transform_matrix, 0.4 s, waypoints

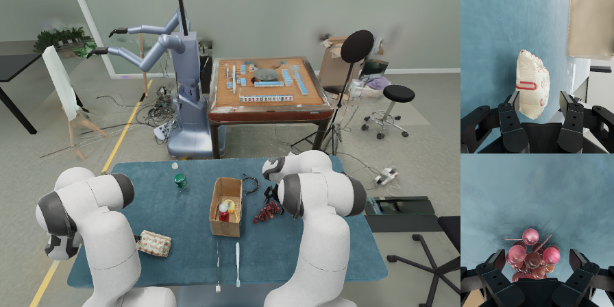R 510 -235 21, -31 28 -91, -70 -72 2, 85. L 308 408 77, 6 -85 -52, 2 -52 85, 52. Camera -117 -55 1086, 69 4 -72, 2 -100 -3
right matrix: 0.647 -0.698 -0.307 0.510 -0.641 -0.716 0.276 -0.235 -0.413 0.018 -0.911 0.021; gripper: 0.085
left matrix: 0.998 0.015 0.062 0.308 0.061 -0.519 -0.852 0.408 0.019 0.854 -0.519 0.077; gripper: 0.052

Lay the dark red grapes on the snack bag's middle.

right matrix: 0.644 -0.700 -0.309 0.514 -0.635 -0.714 0.293 -0.232 -0.426 0.007 -0.905 0.017
left matrix: 0.999 0.033 0.033 0.306 0.047 -0.626 -0.778 0.415 -0.005 0.779 -0.627 0.115
